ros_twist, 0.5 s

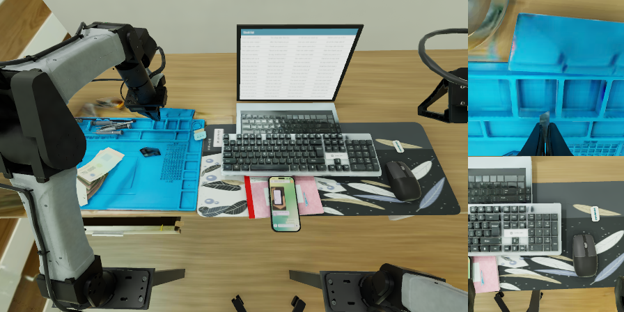R 273 -343 304, 44 -1 -90, 0 -100 1, 98. L 443 245 56, -2 0 -100, 2 -100 0, 5. Camera 55 0 564, 45 2 -89, 1 -100 -1

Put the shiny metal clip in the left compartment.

right_twist: {linear: {x: 0.000, y: 0.000, z: 0.000}, angular: {x: 0.00, y: 0.00, z: 0.00}}
right_gripper: {position: 0.098}
left_twist: {linear: {x: 0.002, y: 0.000, z: -0.028}, angular: {x: 0.00, y: 0.00, z: 0.00}}
left_gripper: {position: 0.001}
